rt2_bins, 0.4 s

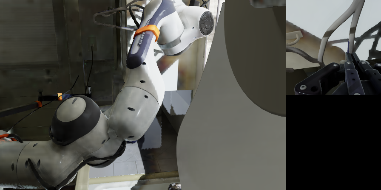R 586 371 702, -23 97 9, -21 4 -98, 6. Camera 291 -663 693, 23 92 -30, 97 -25 0

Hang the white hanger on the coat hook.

0 137 147 122 128 127 130 254
